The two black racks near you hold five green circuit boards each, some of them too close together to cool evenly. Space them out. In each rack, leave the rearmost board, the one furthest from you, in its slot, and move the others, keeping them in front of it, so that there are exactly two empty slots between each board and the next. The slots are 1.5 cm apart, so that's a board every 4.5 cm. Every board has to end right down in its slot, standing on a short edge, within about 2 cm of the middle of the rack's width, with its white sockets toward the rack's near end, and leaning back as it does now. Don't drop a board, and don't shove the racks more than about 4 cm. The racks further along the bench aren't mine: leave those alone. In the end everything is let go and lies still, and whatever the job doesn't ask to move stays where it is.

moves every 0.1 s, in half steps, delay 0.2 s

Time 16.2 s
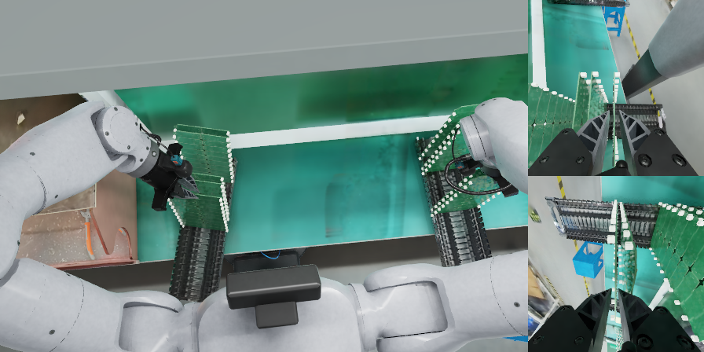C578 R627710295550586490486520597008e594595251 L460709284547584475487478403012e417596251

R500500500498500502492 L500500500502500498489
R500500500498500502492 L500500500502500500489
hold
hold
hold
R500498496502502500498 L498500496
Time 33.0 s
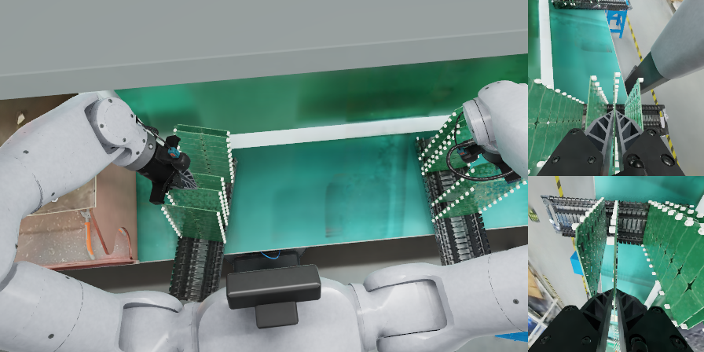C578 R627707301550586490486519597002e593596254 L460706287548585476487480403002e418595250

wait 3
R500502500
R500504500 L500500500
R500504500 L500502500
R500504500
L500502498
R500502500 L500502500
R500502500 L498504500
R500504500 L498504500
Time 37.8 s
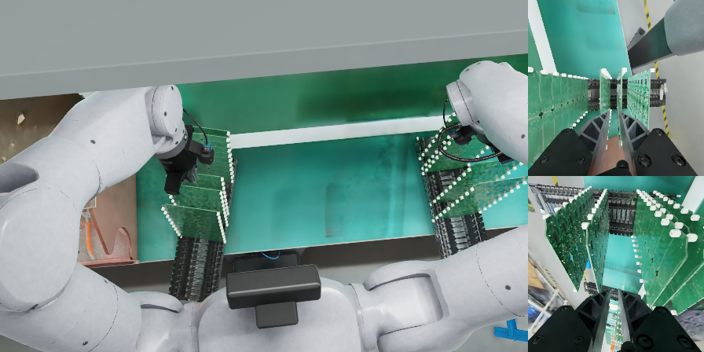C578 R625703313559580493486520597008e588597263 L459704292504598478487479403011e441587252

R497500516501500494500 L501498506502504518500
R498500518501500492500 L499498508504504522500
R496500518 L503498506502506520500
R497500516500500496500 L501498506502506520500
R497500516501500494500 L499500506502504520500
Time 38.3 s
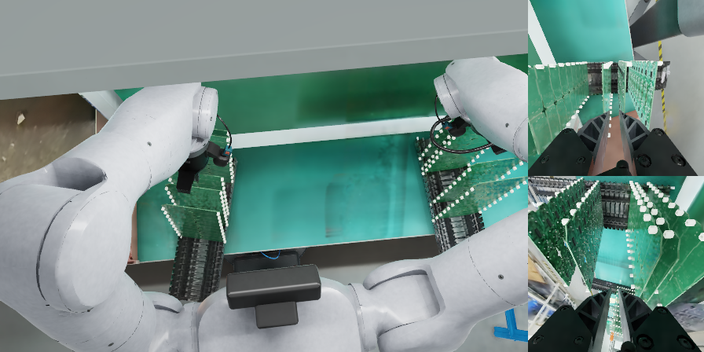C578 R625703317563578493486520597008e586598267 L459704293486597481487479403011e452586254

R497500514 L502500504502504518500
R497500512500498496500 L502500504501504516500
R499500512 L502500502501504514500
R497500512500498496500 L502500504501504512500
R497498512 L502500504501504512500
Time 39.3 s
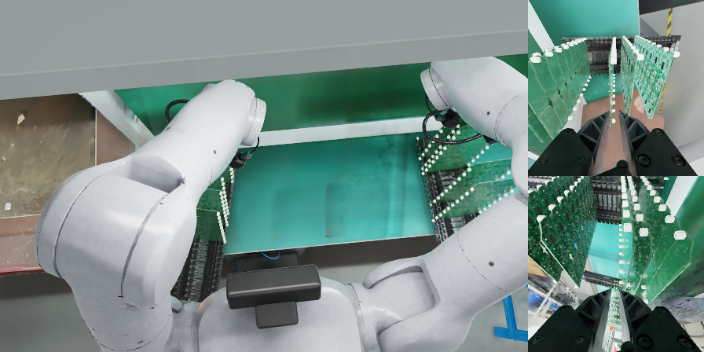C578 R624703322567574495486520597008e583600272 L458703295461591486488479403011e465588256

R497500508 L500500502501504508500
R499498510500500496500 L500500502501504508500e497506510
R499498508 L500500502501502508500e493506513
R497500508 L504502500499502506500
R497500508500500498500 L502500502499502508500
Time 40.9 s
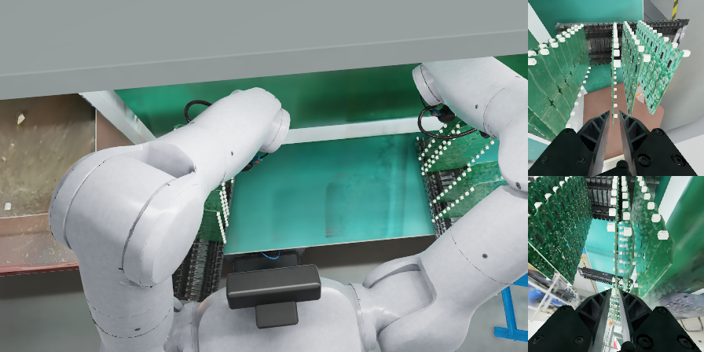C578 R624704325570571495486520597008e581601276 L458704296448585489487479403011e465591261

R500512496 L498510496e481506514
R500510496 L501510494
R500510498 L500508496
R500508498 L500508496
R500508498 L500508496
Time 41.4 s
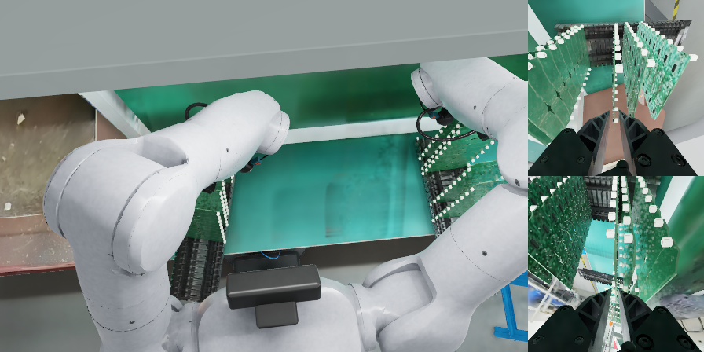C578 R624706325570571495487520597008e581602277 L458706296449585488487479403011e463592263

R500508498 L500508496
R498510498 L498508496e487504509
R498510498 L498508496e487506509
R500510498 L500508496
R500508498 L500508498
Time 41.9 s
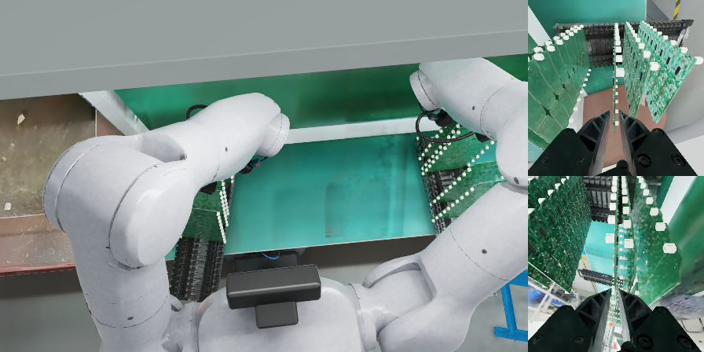C578 R624708324570571495487520597008e581603277 L458708295449585488487479403011e462593264

R500508498 L500506498502500500500
R498508498 L500506496
R498508498 L500506496
R498506500 L500504498
R498504500 L498502498
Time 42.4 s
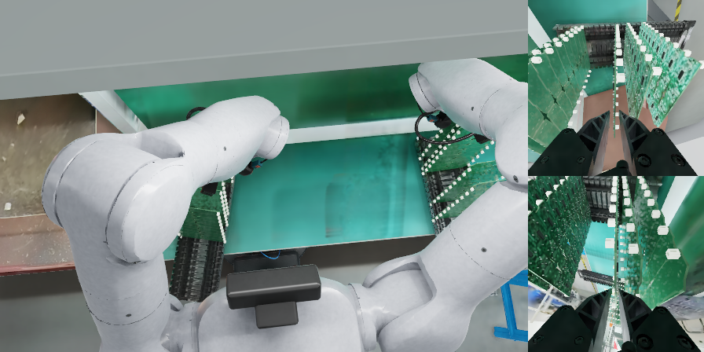C578 R624709324570571495487520597007e581604278 L458709295448585489487480403011e462594265

hold
hold
R500502500500498500492 L500500498500500500489
R500502500500498500492 L500500498500500500489
hold
hold
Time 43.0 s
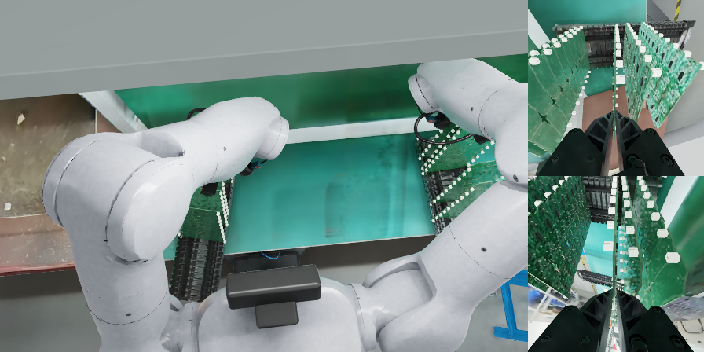C578 R624710324570571496486520597002e582604278 L458710295449585489487480403002e461594265

hold
R500500496 L500498496
R501498494502500500498 L499498494502500500499
R502486496 L498486496
R502476498 L500476500
R502472498 L502476504
R502474496 L501480506
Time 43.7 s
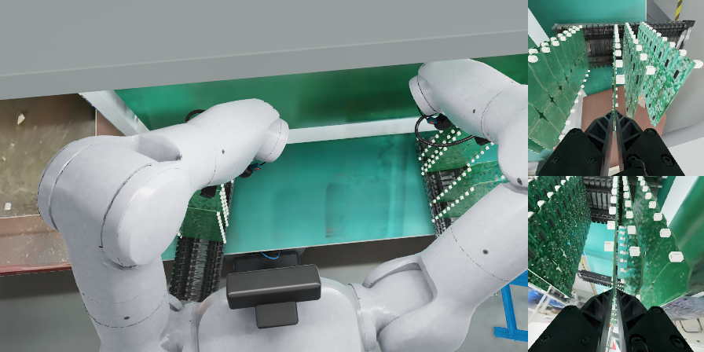C578 R624708323570571496486519597002e582602276 L458707294448585490487481403002e461593264

R503484488 L501488510
R505490484 L503494512
R505494484 L501498510
R505494486 L499498508
R505496486 L499500506
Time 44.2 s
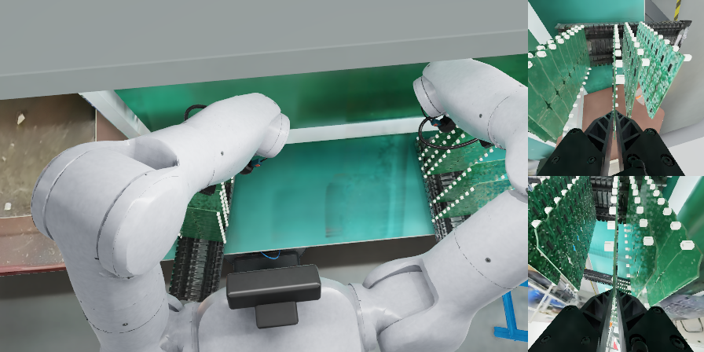C578 R624705320570571496486520597002e582600273 L458705295449585490487481403002e461591262

R505496488 L499500506
R505494490 L499500506
R505494490 L499498506
R505496492 L499498506
R503496492 L499498506
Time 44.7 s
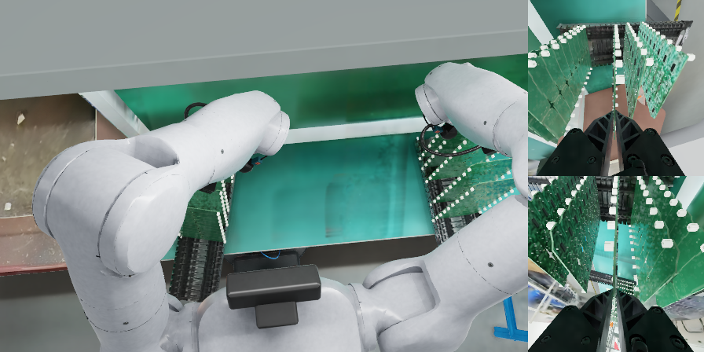C578 R625705317570571496486519597002e583599271 L458705296449585490487481403002e461592263

R503494494 L499500506
R504494494 L500500504
R504496496 L500500504
R504496496 L499498506
R504496496 L499498506
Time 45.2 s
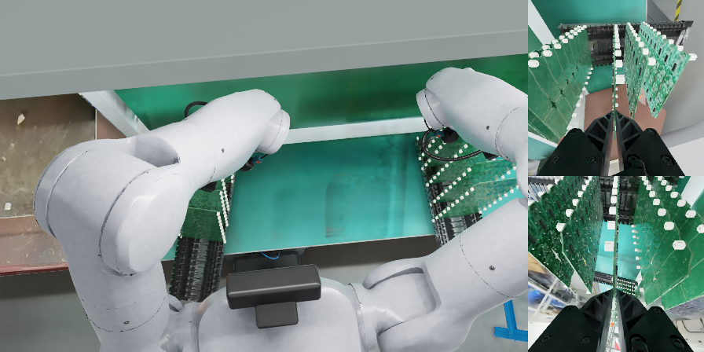C578 R625705314570571496486520597002e583598270 L458705297449585490487481403002e461592263

R504496494
R502496496
R502498498 L500502504
R504498500 L500504504
R504500498 L500506504
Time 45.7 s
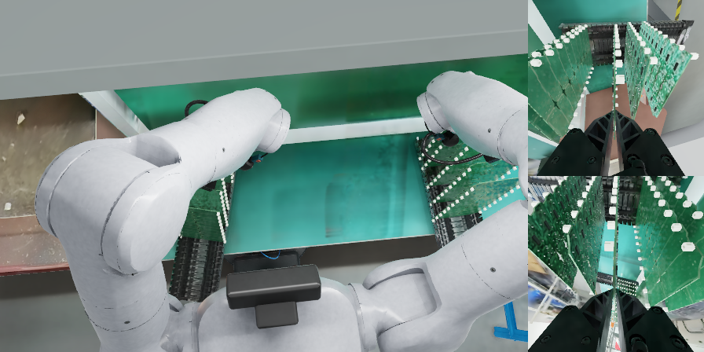C578 R625705313570571496486519597002e584598269 L458705297449585490487481403002e462592263

R504500498 L502504504
R502500498 L502504504
R502500500 L500504502e491504507
hold
R504500502
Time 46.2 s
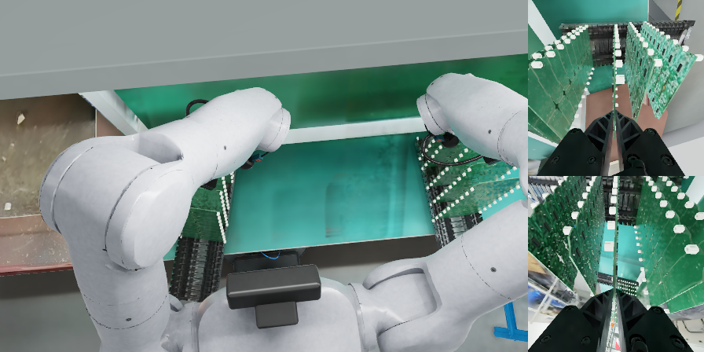C578 R625706313570571496486519597002e584598269 L458706298448585490487481403002e462593264

L502502498
hold
R502498502
R502498502
hold
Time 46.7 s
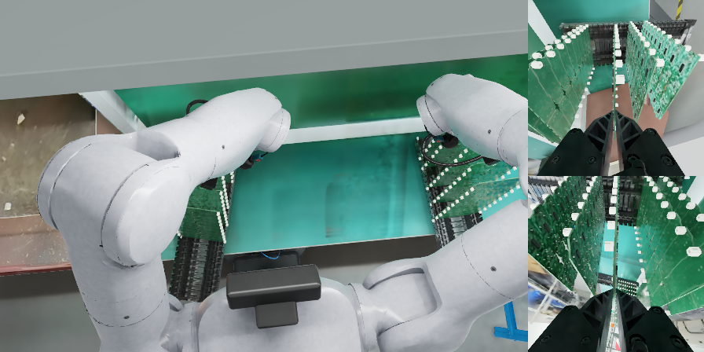C578 R625706312570571496486519597002e584598269 L458706298448585490487481403002e461593265

hold
L500502500
R500502502 L500504500
hold
R500502500 L500502500
R500502500 L500502502
R500504500 L500504502
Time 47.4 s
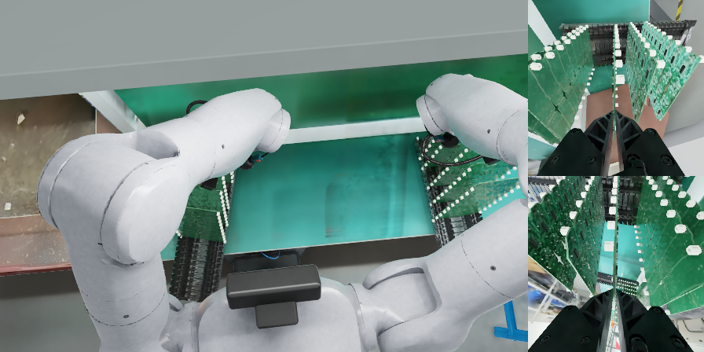C578 R625707313570571496486519597002e584598270 L458707298449585490487480403002e461594265

R500504500 L500504502
R500504500
R500506500 L500504502
R500506500 L500506500
R498504500 L498504500
hold
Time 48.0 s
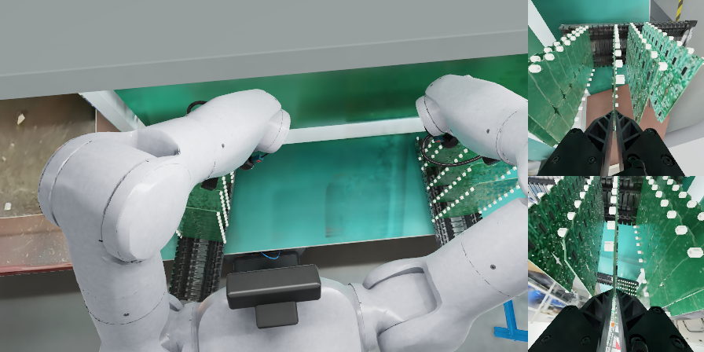C578 R625708313570571496486519597002e584599270 L459708298449585490487481403002e461594266

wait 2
R500504500 L500504500
R500508500 L500506500
R500508500 L500506500
R500508500 L500504500
R500506500 L500504500
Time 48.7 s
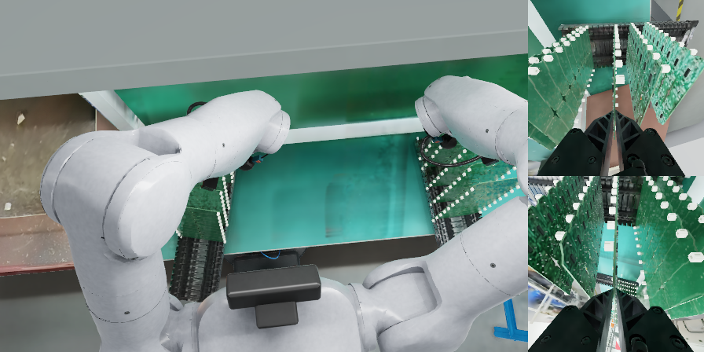C578 R625709313570571496486519597002e584599271 L458709298449585490487481403002e461595266

R500506500 L500504500
R500508500 L500504500
R500506500
R500504498
R500504496
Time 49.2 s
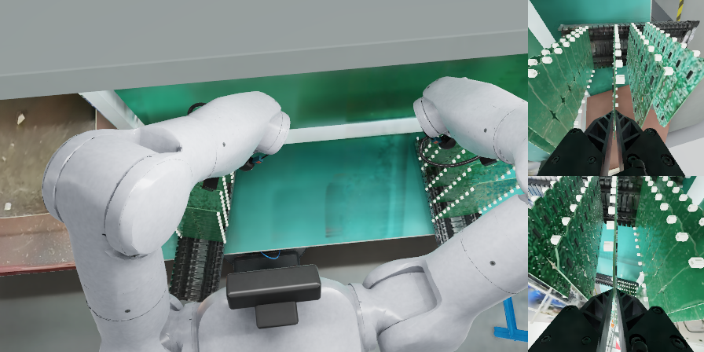C578 R625709313571571496486519597002e585600271 L458710298449585490487481403002e461595267

R500504498
R500504496
R500504496
R500504496
R500504496
R500504496
R500504496
R500504496
R500504496
R500504496
R500504496500500502514 L498500500500500500514
R500504496500500502509 L498500500500500500508
R500502496498502500505 L500500498
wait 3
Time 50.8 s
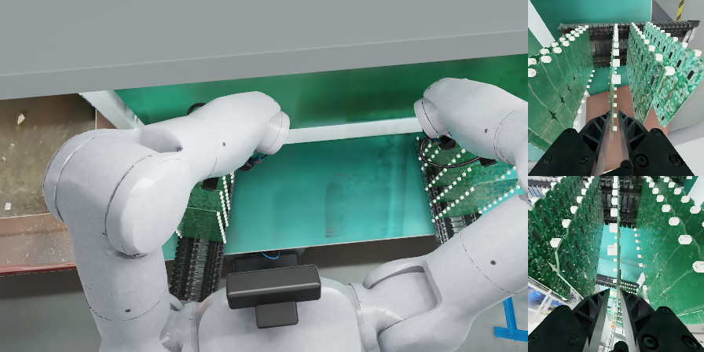C578 R626710313570571496486519597011e585600271 L458710298448585490487481403009e461595267

hold
R500488504 L501488506
R499476506 L503478510498500500500
R501478508500498500500 L503482514
R501478506 L499482512
R502474504 L499476508
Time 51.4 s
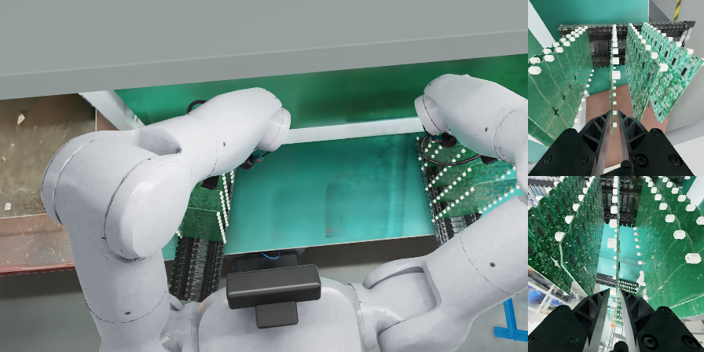C578 R625707313570571496485520597011e584599271 L459707299449585489487480403009e461594266

R501476510 L501476512
R503482512 L501482516
R501492508 L499492512
R500496504 L497498506
hold
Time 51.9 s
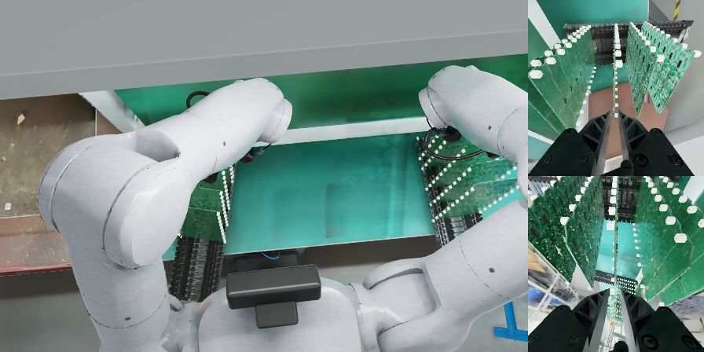C578 R625703315570571496485520597011e583597269 L459703301449585489487480403009e462593264

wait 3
R499500510 L501498514
R498500520502502500500 L502498526504500500500
R498502522504500500500 L503500530508500501500
R498502522 L503500530508500501500
R498502522504500500500 L503500530
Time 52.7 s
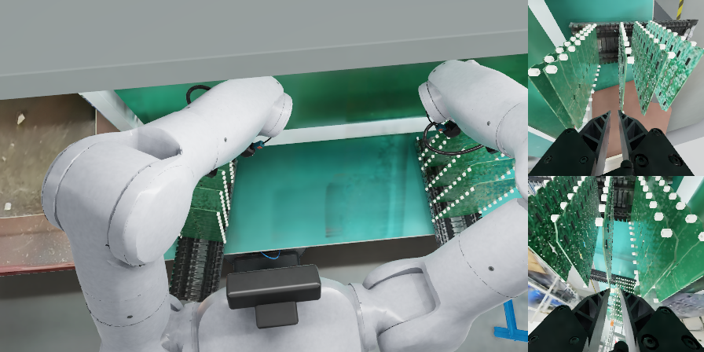C578 R625703319570571497486518597011e582598271 L459703306448585492487483402009e462594265

R496504518 L502500526504500500500
R498504518 L502500524506500501500e491508511
R498504518502500500500 L502502526506500501500e489510513
R498502518 L506504523504500498500
R498502518504500500500 L504502522504500498500
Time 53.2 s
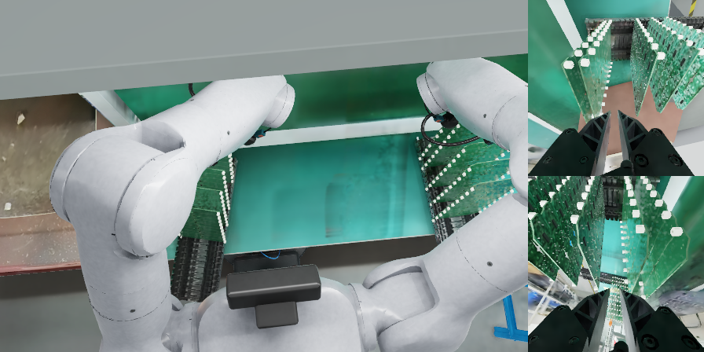C578 R624703324570572499486516598011e582599273 L460703313448585496487487402009e462596267

R499502516 L502502522504500498500
R499504514 L502502520504500500500
R499504512 L502502518504500500500
R499502508502500500500 L501502514
R499506506 L499506510
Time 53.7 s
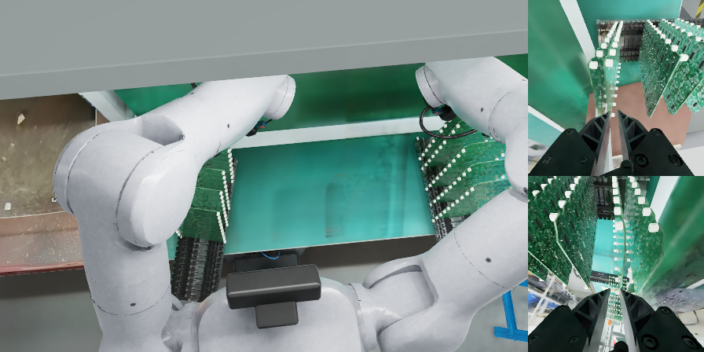C578 R624703328570572500486514598011e582601274 L460703317448586499487491401009e462598269

R497512506 L501510508
R500514504 L501510506
R500512500 L500510502e489508509
R500512498 L500510500e487506509
R500512498 L502510496
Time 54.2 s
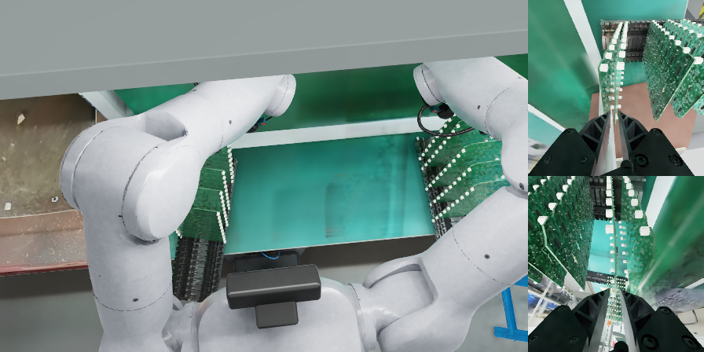C578 R624705329570572501486513598011e582602276 L460705319448585500487491401009e462599271

R500512498 L500508496
R500510498 L500508496
R500510498 L500508496
R500510498 L500508496
R500510496 L500508496
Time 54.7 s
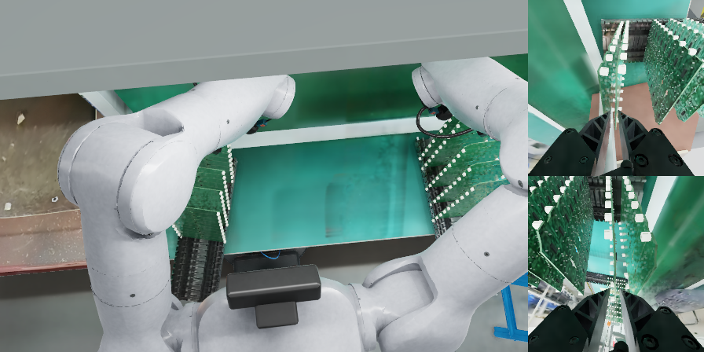C578 R624706329570572501486513598011e582603276 L460707319448585499487491401009e461600272

R500510496 L500508496
R500512496 L500508496
R500512496 L500508496
R500510498 L500508496
R500508498 L500506496
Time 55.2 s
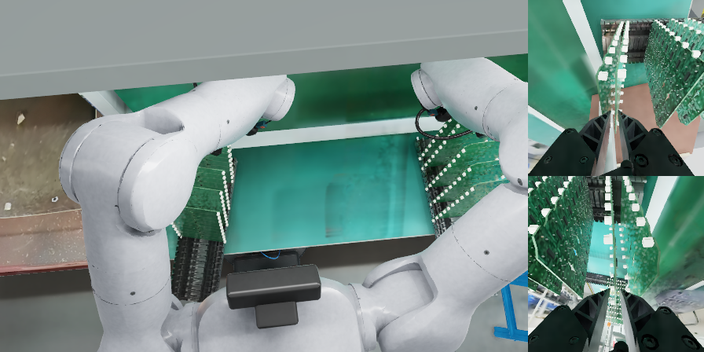C578 R624708328570572501486513598011e582603277 L460709318448585500487491401009e461601273

R500508498 L500506496
R500508498 L500506496
R500506498 L500504496
R500504498
hold
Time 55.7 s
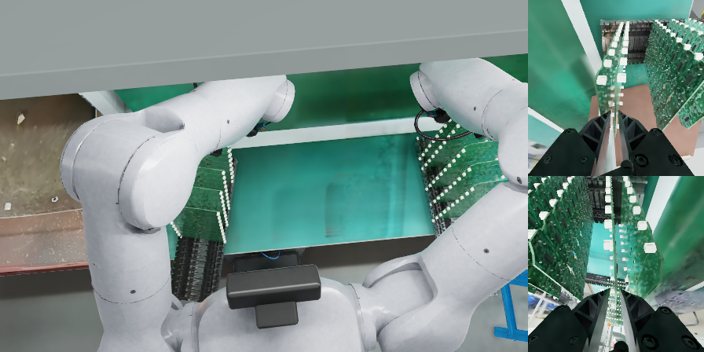C578 R624709328570572501486513598011e582604277 L460709318448585500487491401009e461601273

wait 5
R500500500500500500488 L502500500502500500492
R500500500500500500488 L502500500502500500492
hold
hold
hold
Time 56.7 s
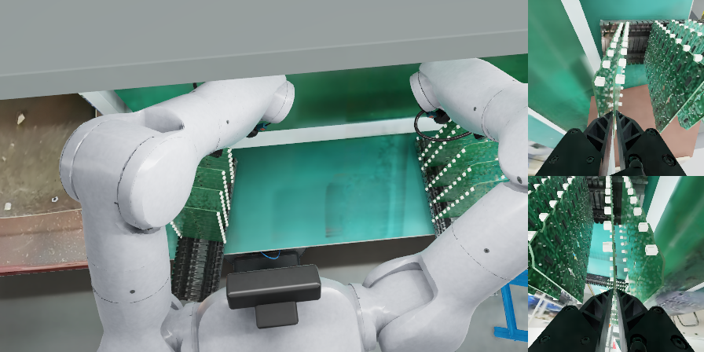C578 R624710328570572501486513598003e582604277 L460710318448585500487492401003e461601273

R500500496 L499498492496500500498
R501498490496500500498 L498496482494500501498
R503498486 L496496478494500501498
R503496484496500500498 L496496480494500501498
R501498488 L497498486
R500488496 L498488496
R500476498 L498476500
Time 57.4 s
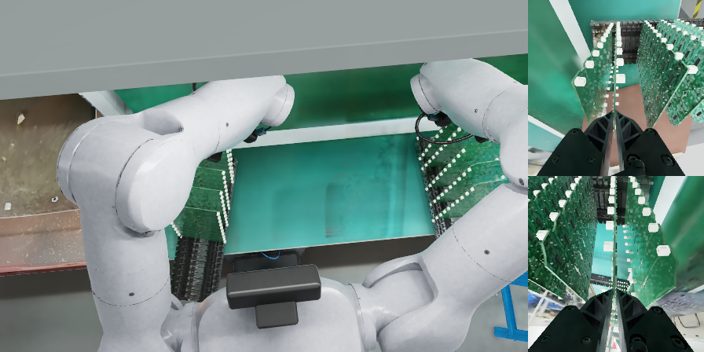C578 R624709325570572499486515598002e582603276 L460709313448585495487487402002e461600272

R502472500 L498474500
R502476498 L496478498
R502486496498500498498 L497488494498500502499
R502492498 L497496494496500502499
R502496500496500500498 L497500494496500502499
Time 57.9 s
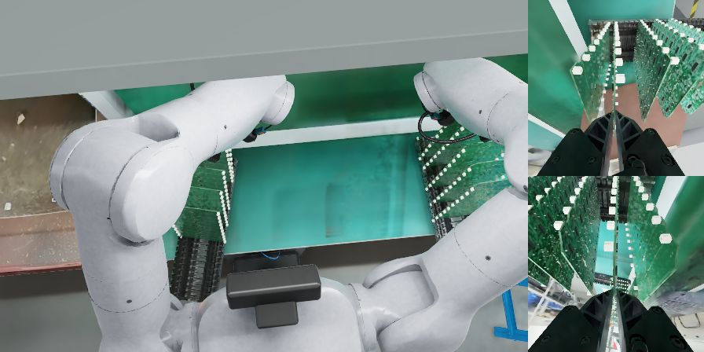C578 R624705325570572499486516598002e582601275 L460705312448585495487486402002e461598270

R502498498 L496500496496500502499
R504498500 L496500496496500502499
R502498498498500498498 L496500496496500502499
L496500496
R500502498 L496502498
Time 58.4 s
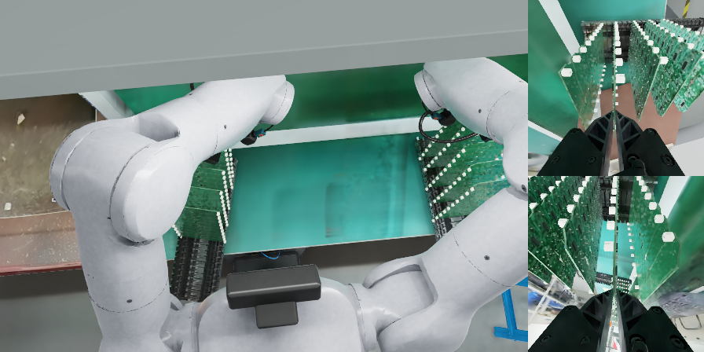C578 R624705324570571498486517597002e581601275 L460705310448585491487481403002e461598270

R500506496 L496502498
R500506496 L498504496
R500506496 L498504498
R500504498 L498504498
R502504498
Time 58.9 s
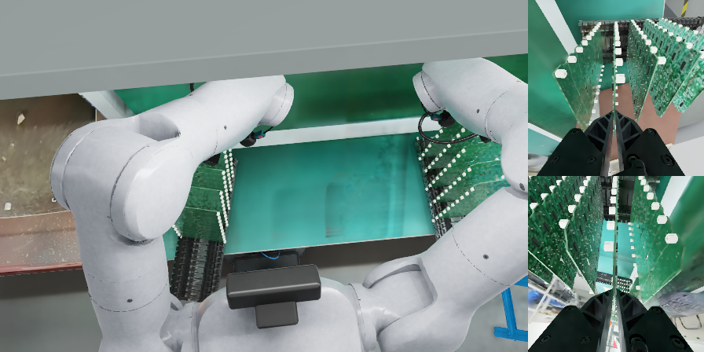C578 R624705324570571497486518597002e581601275 L459706310448585491487481403002e461598270

R502504498 L498502498
R500504498 L498502500
hold
R500504500 L498502500
hold
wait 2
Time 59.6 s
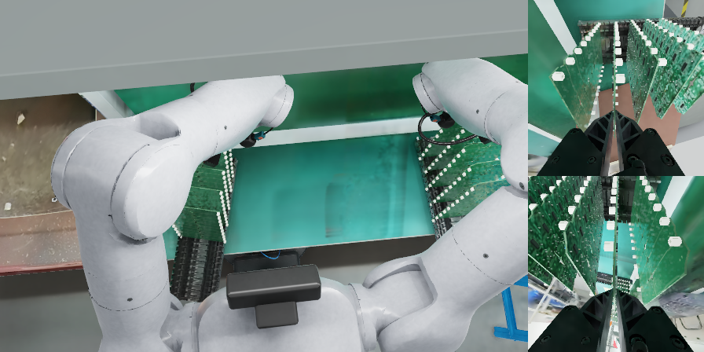C578 R624706323570571497486518597002e581601275 L459706310448585491487481403002e461599271

hold
L500500498
R500502500 L500502496
L500502496
R500502498 L500502498
R500504498
R500504498 L502502500
R500504498 L502504500
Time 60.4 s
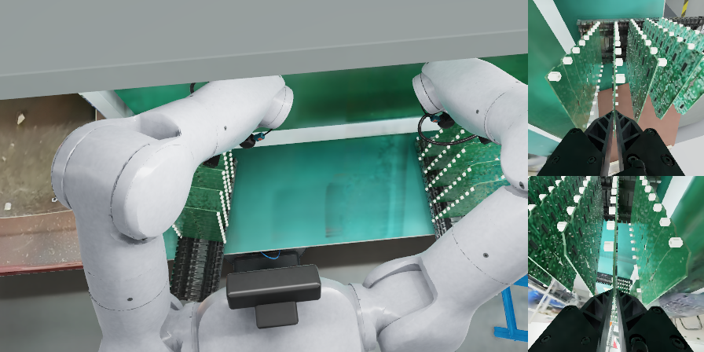C578 R625707324570571497486518597002e582602276 L459707309447584491487481403002e461599271

R498504500 L502504500
R498506498 L500504500
R498508498 L500506500
R498508498
R498508498
